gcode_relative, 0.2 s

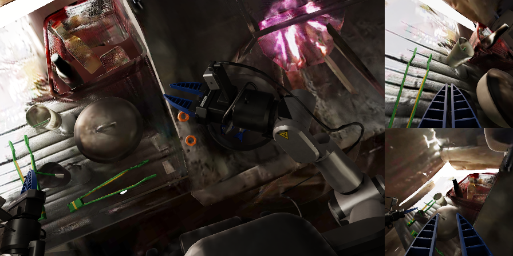R 428 -23 249, 59 76 -27, 67 -64 -37, 31. L 394 435 22, 89 -14 -42, 12 -83 54, 6. Camera 183 9 1001, 19 -7 -98, -32 -95 0

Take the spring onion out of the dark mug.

T1 G91 G1 X0.0 Y0.0 Z0.0 A0.0 B0.0 C0.0 S30.4
T2 G91 G1 X2.0 Y6.8 Z27.6 A-0.2 B0.0 C0.1 S0.0
